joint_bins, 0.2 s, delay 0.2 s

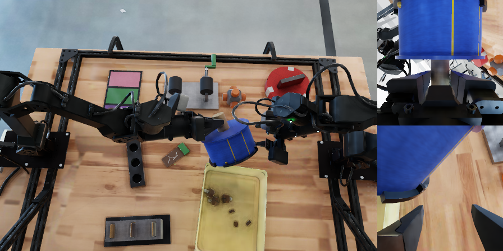R joints -8 60 34 -28 0 -2, 39 -190 120, 7 57 -82, 99 -12 1, 49. L joints 1 105 56 38 -14 -61, 41 -65 199, 23 -95 -21, 47 30 -83, 30. Camera -232 -10 863, 37 3 -93, 4 -100 -1

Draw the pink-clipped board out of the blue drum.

128 128 128 128 128 128 160 156 132 126 133 156 92 0
